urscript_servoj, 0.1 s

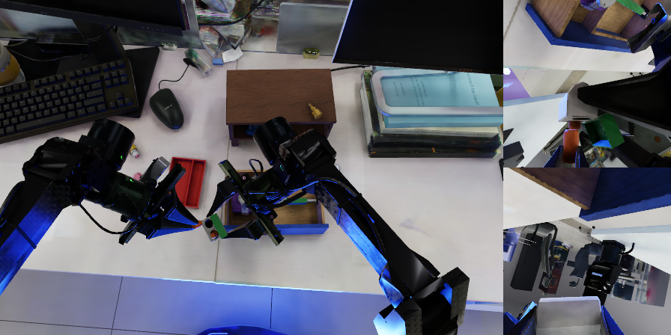R joints 36 125 113 -71 -57 78, 286 65 134, -44 72 -53, -73 -63 -26, 43. L joints -12 96 81 -72 51 -43, 276 109 170, -15 -76 -63, 56 -59 58, 9. Camera 145 -5 769, 37 3 -93, 7 -100 0
servoj([0.6225, 2.1814, 1.9648, -1.2434, -0.9972, 1.3528]) # right
rq_move(130) # right
servoj([-0.2037, 1.6736, 1.4167, -1.2647, 0.8866, -0.7525]) # left
rq_move(229) # left

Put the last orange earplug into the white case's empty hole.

servoj([0.6221, 2.1774, 1.9594, -1.2324, -0.9986, 1.3584]) # right
rq_move(255) # right
servoj([-0.2279, 1.6727, 1.3861, -1.1923, 0.9387, -0.8821]) # left
rq_move(255) # left
